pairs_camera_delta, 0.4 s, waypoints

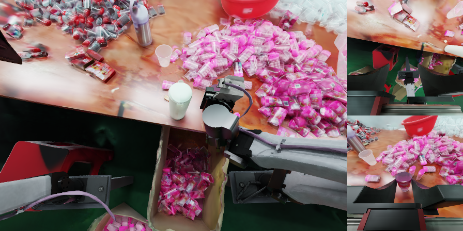R 140 -80 509, 15 -86 48, 99 15 -5, 43. L -364 -119 302, 0 -15 99, 100 0 0, 87. Camera 558, 1 -34 -94

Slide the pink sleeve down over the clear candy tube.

R: position x=+0 y=+13 z=+34 rotation rx=-0.7 ry=+0.8 rz=-0.3 grip=-11 | L: position x=+0 y=+0 z=+0 rotation rx=+0.1 ry=+0.1 rz=+0.1
